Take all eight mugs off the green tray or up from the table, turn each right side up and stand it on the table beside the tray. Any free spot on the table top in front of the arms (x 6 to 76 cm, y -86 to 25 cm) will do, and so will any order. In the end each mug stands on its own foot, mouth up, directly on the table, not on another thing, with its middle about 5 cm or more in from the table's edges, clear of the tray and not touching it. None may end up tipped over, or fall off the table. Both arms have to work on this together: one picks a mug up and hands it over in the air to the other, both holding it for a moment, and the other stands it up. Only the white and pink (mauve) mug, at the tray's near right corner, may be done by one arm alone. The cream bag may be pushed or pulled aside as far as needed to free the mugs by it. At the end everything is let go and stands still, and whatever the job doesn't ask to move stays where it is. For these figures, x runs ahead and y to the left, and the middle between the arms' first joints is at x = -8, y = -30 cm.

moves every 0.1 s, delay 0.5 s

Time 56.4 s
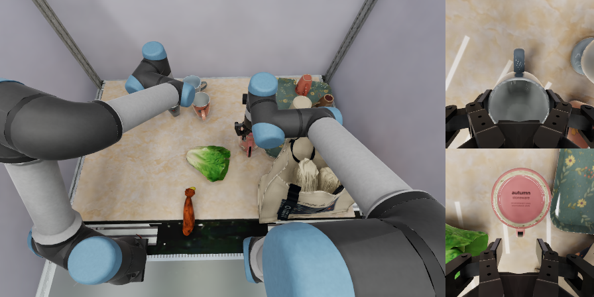C564 R528688349500600499600500497044 L443707404501600501585499552067

L498504498
L498504498
L498503498
L498503498
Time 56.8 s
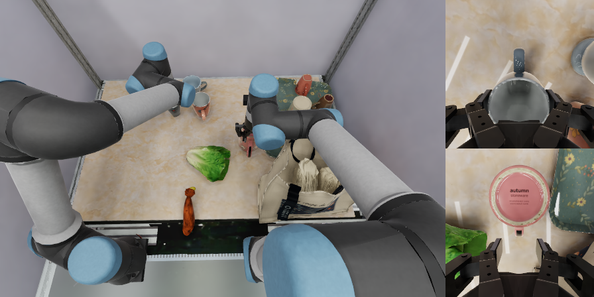C564 R528688348500600499600500497044 L443708404500600500585499552067

L498503498
L498504498
L498504498
R500506501 L498503498499499500518
R500512501 L498503498499499500518
R500518500 L498503498499499500518
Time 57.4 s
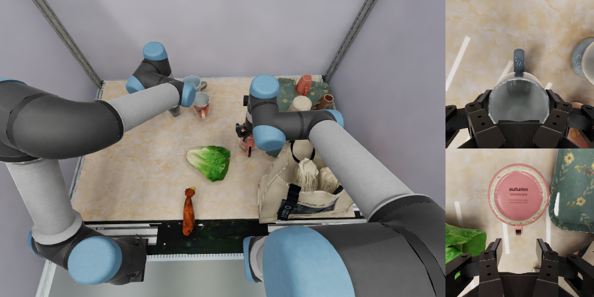C564 R528688348500600500600500497044 L443708404500600500585500552067

R500522500 L498504498499500500518
R500524500 L498504498499500500518
R500526500500499500500 L498503498
R500523500 L498502498
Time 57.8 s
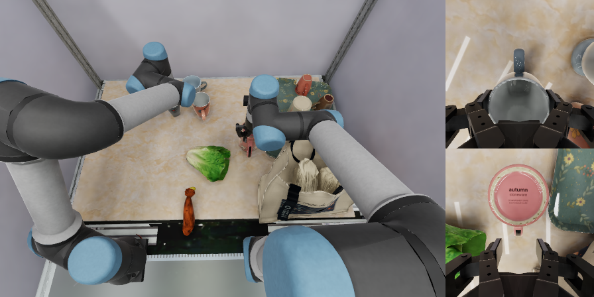C564 R528689348500600500600500497044 L443708404500600500585500552067

R500524500 L498498499
R499524499 L498494499
R499525499 L498491499
R499526499 L499488500
